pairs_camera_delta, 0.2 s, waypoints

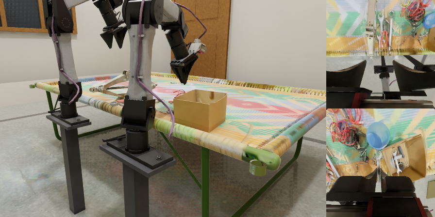R 86 -115 942, 40 79 46, 57 18 -80, 10. L -228 -305 1111, 34 78 52, 68 17 -71, 87. Camera 283, 0 -97 -25

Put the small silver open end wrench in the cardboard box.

R: position x=+35 y=-8 z=-67 rotation rx=+2.5 ry=-10.6 rz=-4.0 grip=-10 | L: position x=+0 y=+0 z=+0 rotation rx=+0.1 ry=+0.0 rz=+0.0
